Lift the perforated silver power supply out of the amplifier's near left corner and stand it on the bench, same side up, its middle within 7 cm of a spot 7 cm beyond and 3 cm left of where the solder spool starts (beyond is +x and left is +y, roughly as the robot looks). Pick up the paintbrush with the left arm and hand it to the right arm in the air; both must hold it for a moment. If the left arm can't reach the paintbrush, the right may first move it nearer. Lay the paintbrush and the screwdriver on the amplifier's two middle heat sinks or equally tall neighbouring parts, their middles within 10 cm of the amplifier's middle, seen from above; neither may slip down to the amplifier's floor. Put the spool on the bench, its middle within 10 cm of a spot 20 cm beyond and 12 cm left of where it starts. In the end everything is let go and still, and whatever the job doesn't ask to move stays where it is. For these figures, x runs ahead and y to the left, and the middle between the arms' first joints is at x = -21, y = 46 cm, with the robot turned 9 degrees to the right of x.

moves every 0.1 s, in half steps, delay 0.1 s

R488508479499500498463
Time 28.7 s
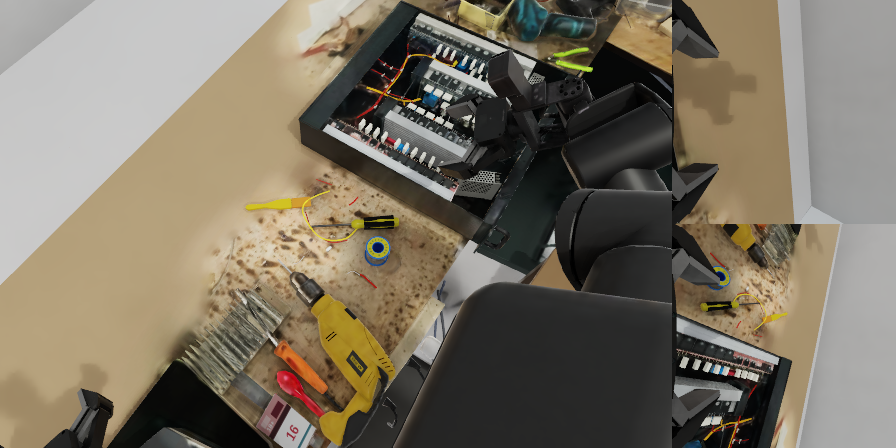C565 R534655356422560517520499598107e608637269 L401656249439557555566498575107e485653172

R475516459499500496463
R452530421497498493470e524472463
R437540396497496490489e533462461
R434552379494494487500
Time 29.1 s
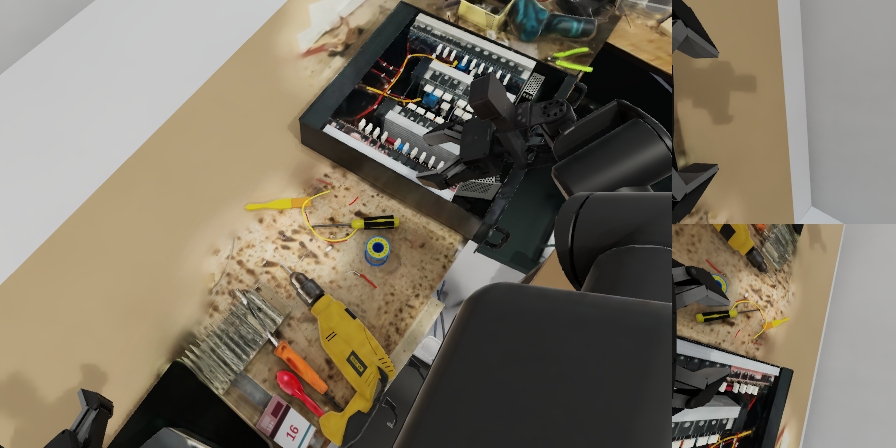C565 R528659346424563518521498598071e610634264 L401656249439557555566498575107e485653172

R434556379493496488500
R446576400491494489500e525476503
R459598423493494488500e526482526
R482602455494496487500
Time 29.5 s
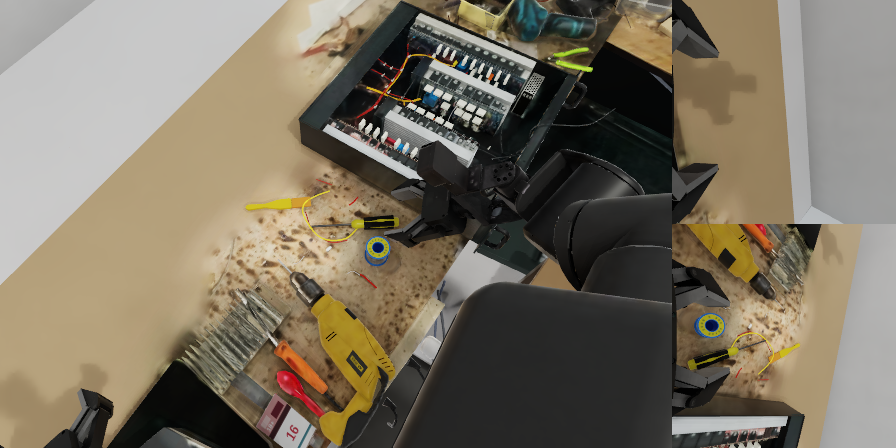C565 R516672327430570515519498598071e614629261 L401656249439557555566498575107e485653172

R490588475494496492500
R498562494496498495500e508498532
R500542497e513494536
R502522499
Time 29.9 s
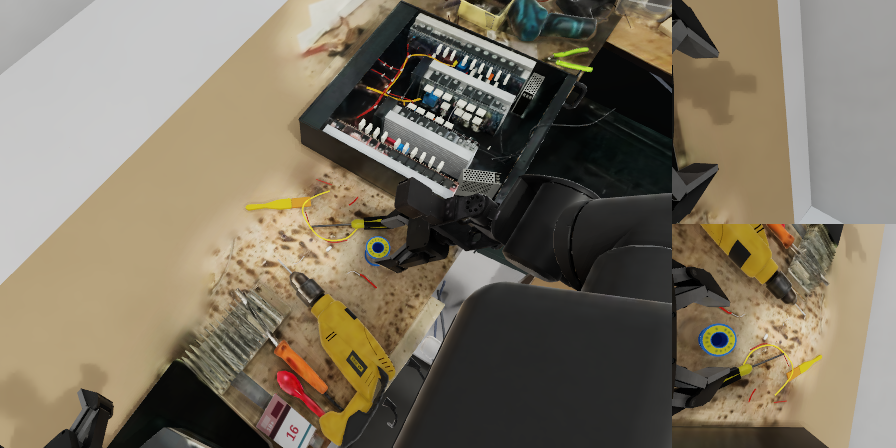C565 R514688323433573512518500598071e615629266 L401656249439557555566498575107e485653172

R502510496
hold
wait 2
R494514502500500497500
R487528506
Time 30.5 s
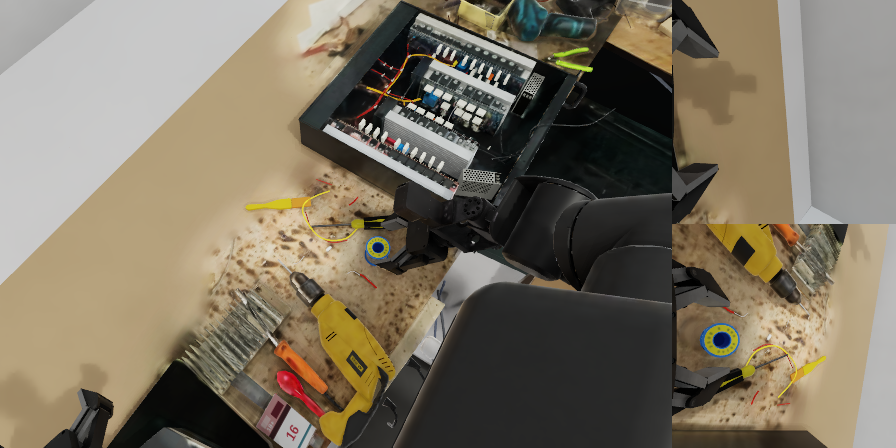C565 R514690323434574512517500598071e616629268 L401656249439557555566498575107e485653172

R483528508
R485524507e497506528
R492512506501500502460e504498527
R498504501502498499460
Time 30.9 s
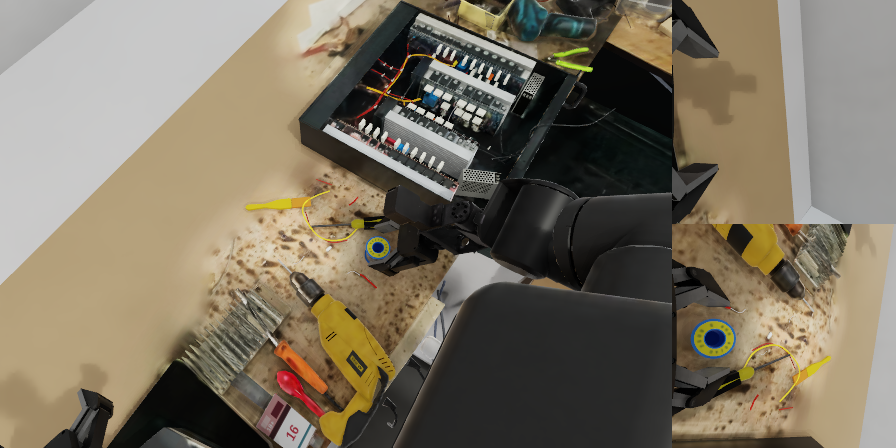C565 R511695324434574512518500598066e615631272 L401656249439557555566498575107e485653172

R502502499502500499460
R502502499500500500460
R502502499499500498460
R502502499499500498460
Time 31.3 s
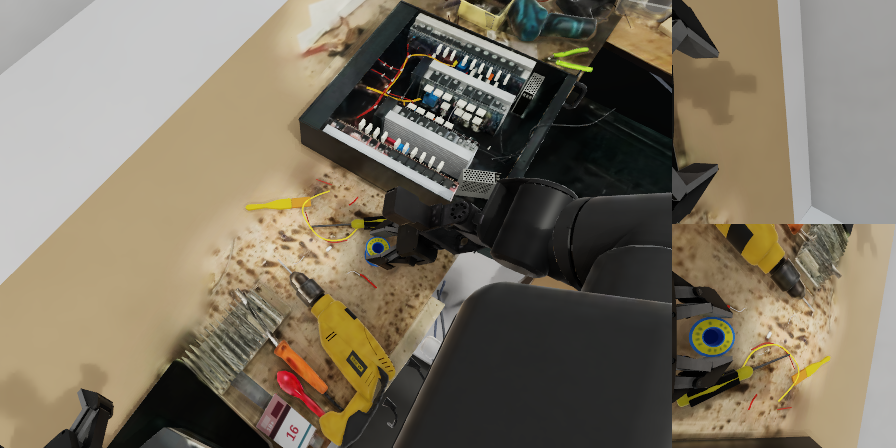C565 R511695324434574512517499598046e615630273 L401656249439557555566498575107e485653172

hold
hold
hold
R490480500
R478458502498498501490
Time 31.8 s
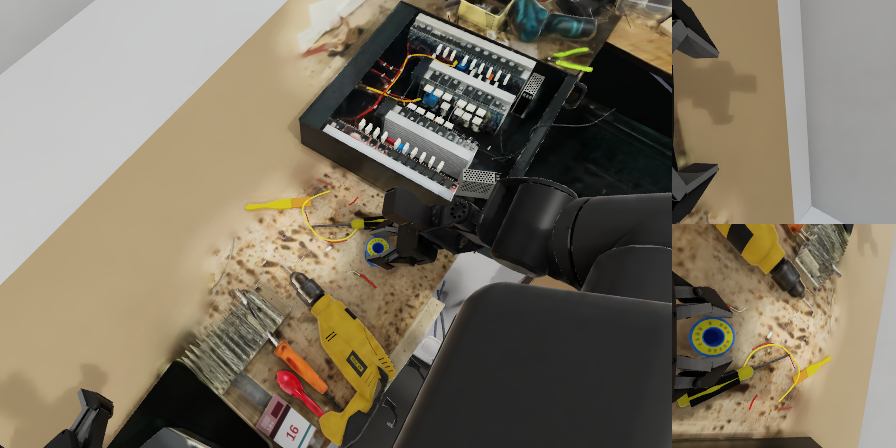C565 R511695324435575512517499598046e615630273 L401656249439557555566498575107e485653172

R450420504501496504490
R435400509503494503490
R399426509504492505490
R377466509504494505490
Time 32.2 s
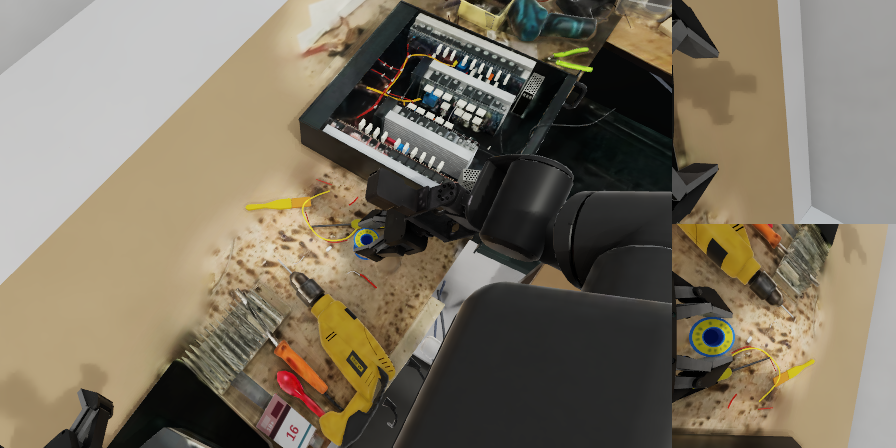C565 R503683324436576509515501599046e608636281 L401656249439557555566498575107e485653172

R361494506502494506490
R357502507502492506490
R369508505501494504490
R377506506500494503490
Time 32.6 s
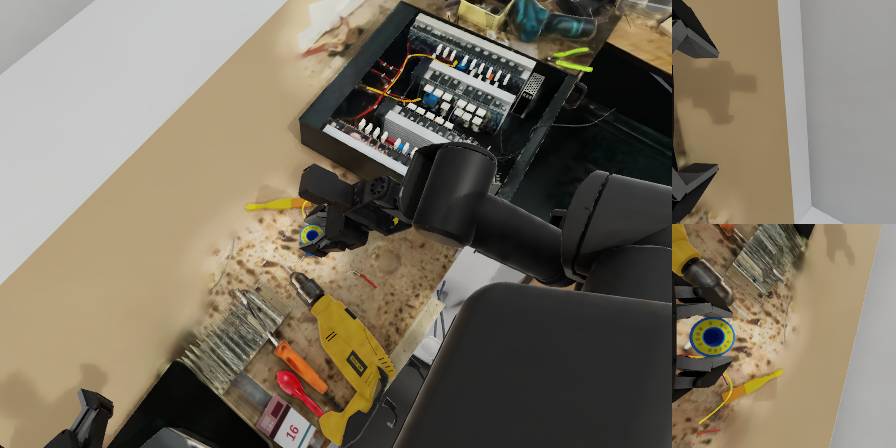C565 R478683325435575507511500599046e587647294 L401656249439557555566498575107e485653172

R400512503
R418516507503496503490
R447532501
R468544502
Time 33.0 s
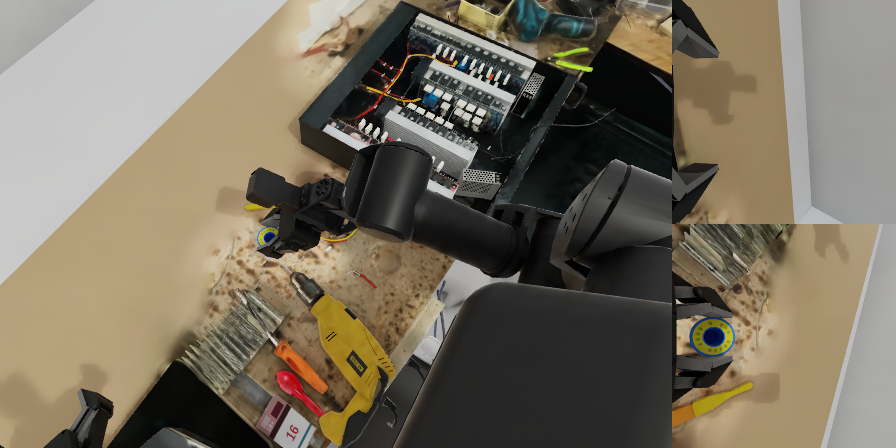C565 R460687326434575505508500600046e571650299 L401656249439557555566498575107e485653172

R487540500500498500490
R496528501e505496509
R497510503e506496511
R498502504
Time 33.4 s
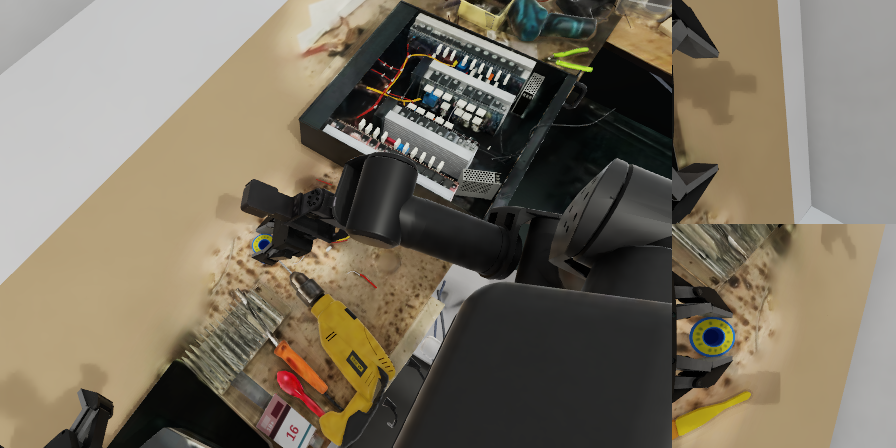C565 R458694325434575504507501600046e570650299 L401656249439557555566498575107e485653172

R497498503
R497498503
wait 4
R498498501500500500519
R498498501500500500519
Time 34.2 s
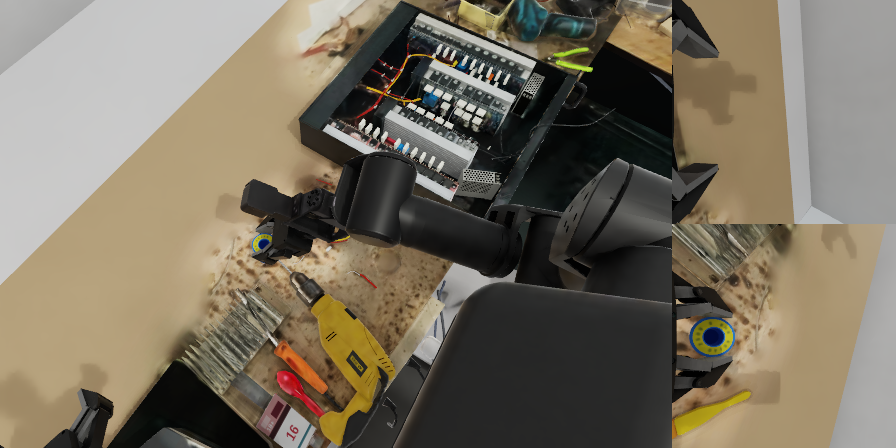C565 R458695326434575504507500600046e570650300 L401656249439557555566498575107e485653172

R500498500501500502517
R502500499500500500506
hold
hold
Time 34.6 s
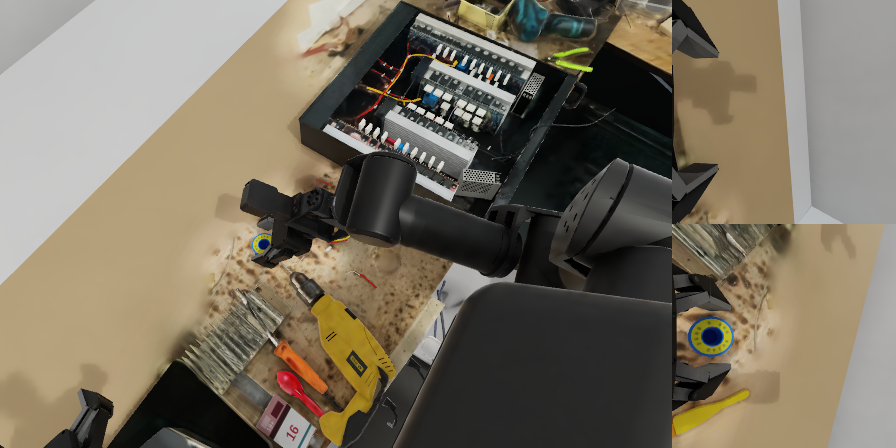C565 R457695326433574505507500600063e570650300 L401656249439557555566498575107e485653172

hold
hold
R510478500
R520460499
R554448510501498494500
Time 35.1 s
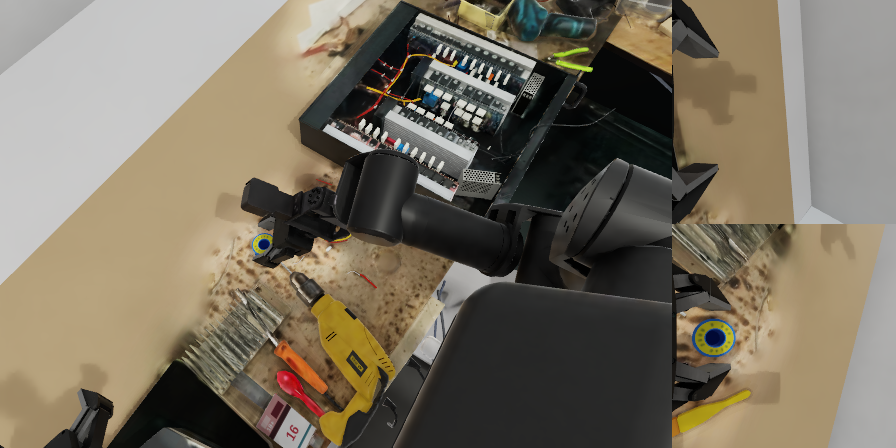C565 R459692325434575504507500600063e572649301 L401656249439557555566498575107e485653172

R588448517500496487500
R610468532502496480482
R621494536502494478482
R627508539500492474487
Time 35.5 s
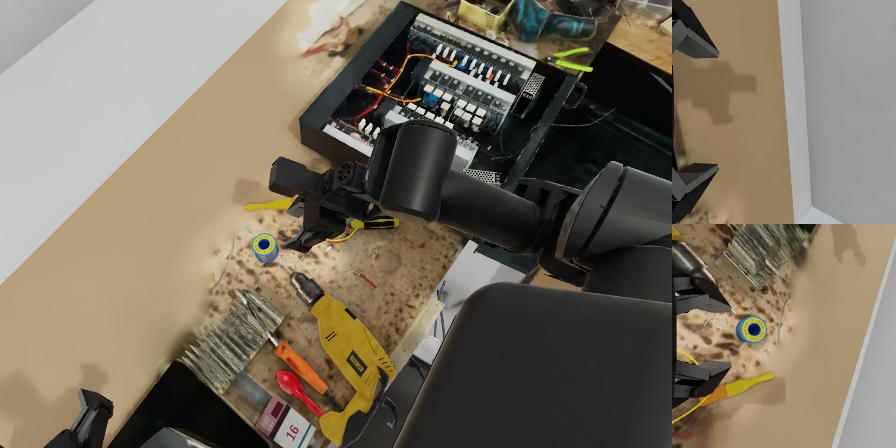C565 R473684328440580502504500600059e579646306 L401656249439557555566498575107e485653172

R628510538502492473500
R621508539503494475500
R615508531501494476500
R594512527501496479500
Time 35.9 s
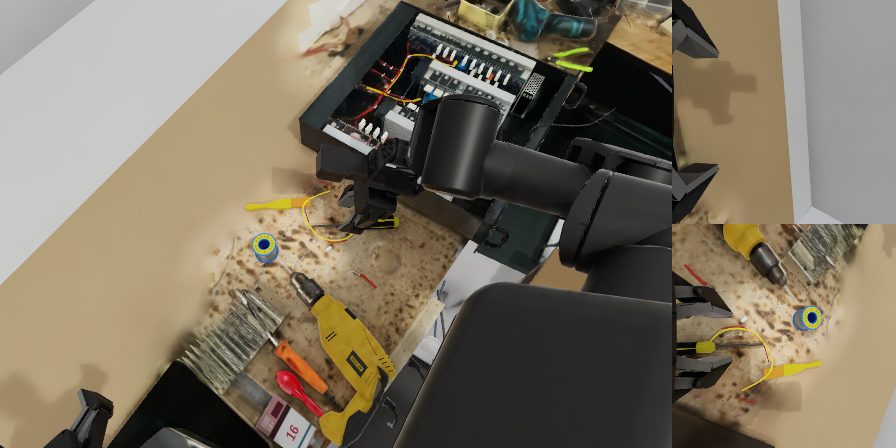C565 R501686336457590499498500600046e596634314 L401656249439557555566498575107e485653172

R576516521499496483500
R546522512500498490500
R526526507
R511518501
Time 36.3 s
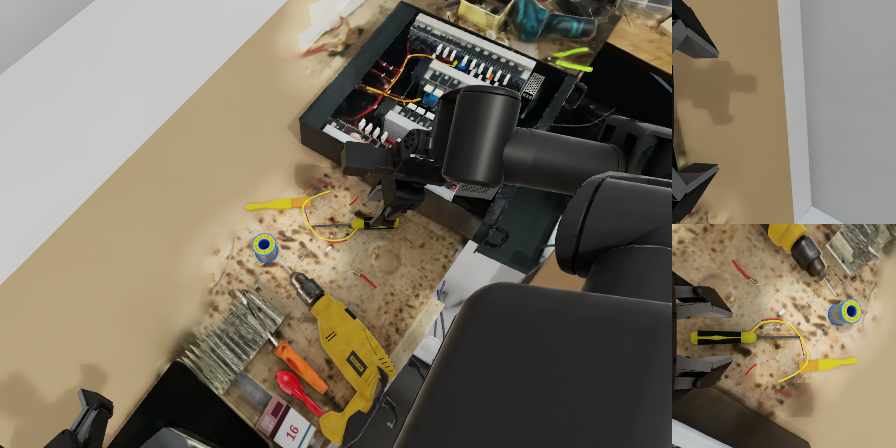C565 R512688340465594498495500600046e603626317 L401656249439557555566498575107e485653172

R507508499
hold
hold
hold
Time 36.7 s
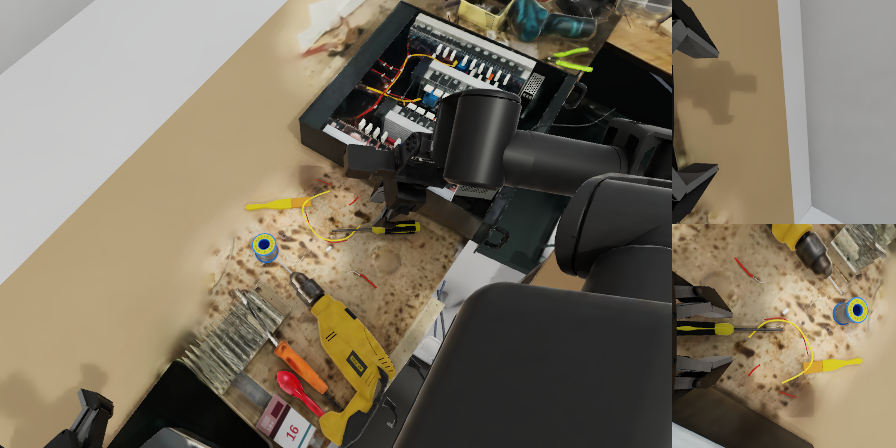C565 R514690340466594498495500600046e604626316 L401656249439557555566498575107e485653172

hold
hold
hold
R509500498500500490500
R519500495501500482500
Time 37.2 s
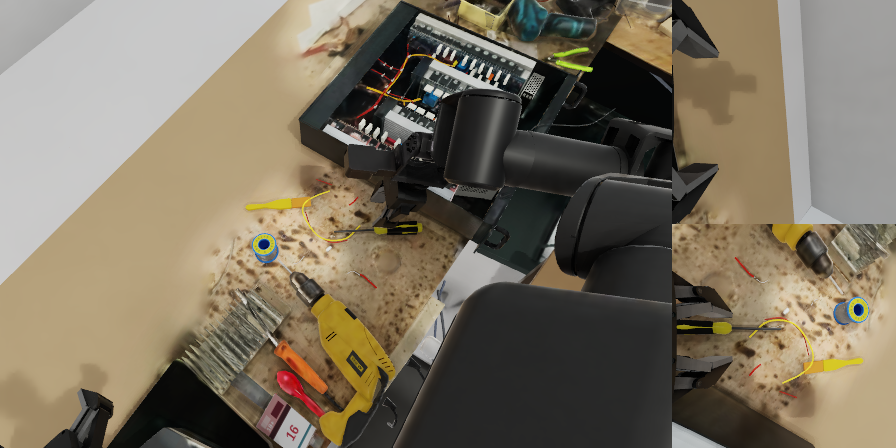C565 R515690340467594498496500600046e603626317 L401656249439557555566498575107e485653172

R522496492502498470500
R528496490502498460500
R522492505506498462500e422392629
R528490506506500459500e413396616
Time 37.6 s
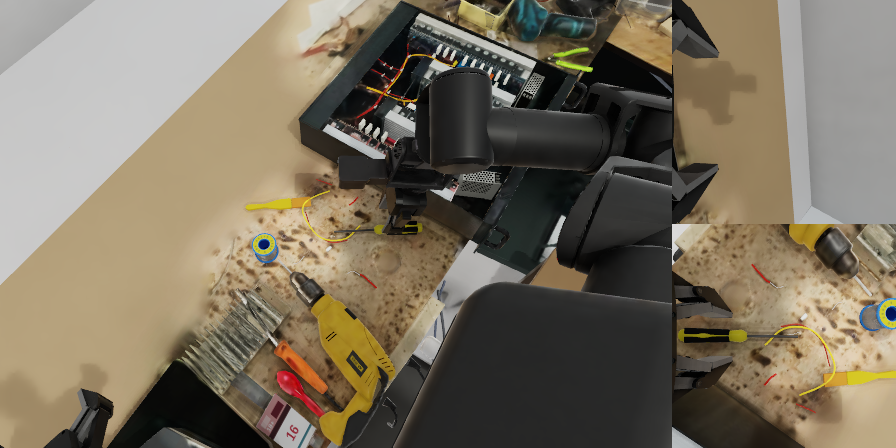C565 R519692337484599497494502600046e597620328 L401656249439557555566498575107e485653172

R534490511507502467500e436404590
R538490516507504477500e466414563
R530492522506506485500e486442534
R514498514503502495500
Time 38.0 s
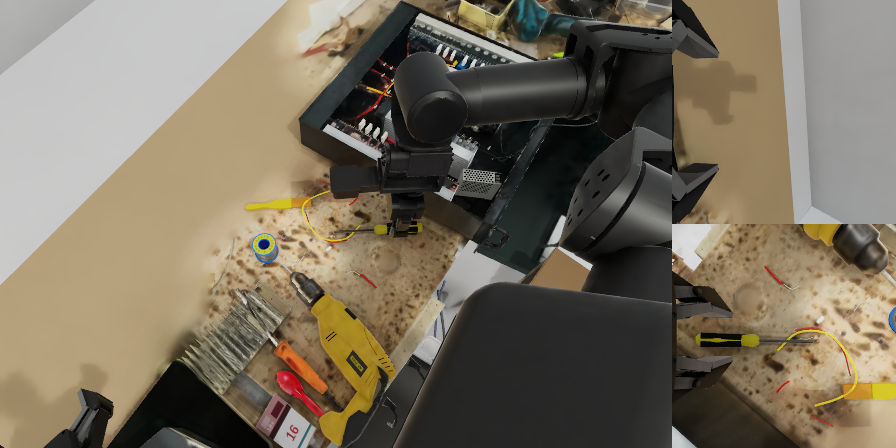C565 R523692336499600499495501600046e589607341 L401656249439557555566498575107e485653172

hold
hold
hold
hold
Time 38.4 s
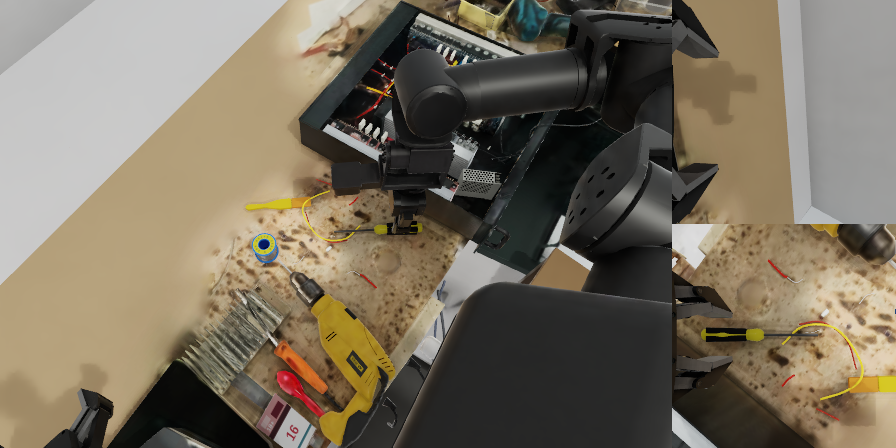C565 R523691338499600500495500600046e589605342 L401656249439557555566498575107e485653172

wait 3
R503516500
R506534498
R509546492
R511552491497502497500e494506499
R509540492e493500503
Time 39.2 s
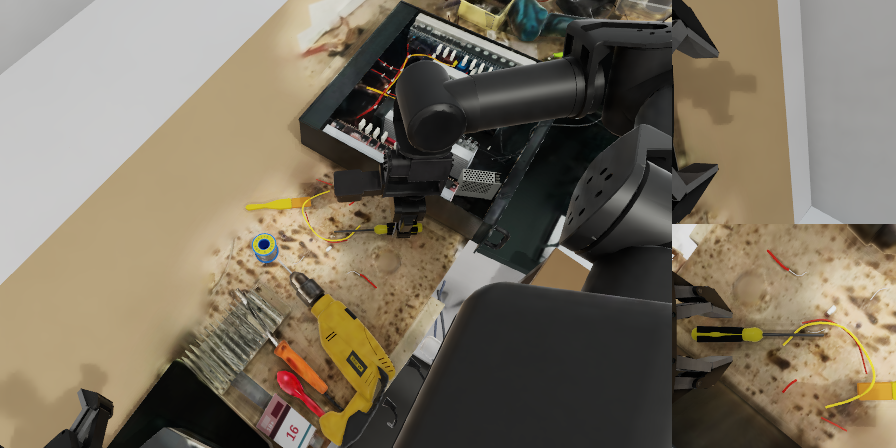C565 R524697338499600501495499600046e589606341 L401656249439557555566498575107e485653172

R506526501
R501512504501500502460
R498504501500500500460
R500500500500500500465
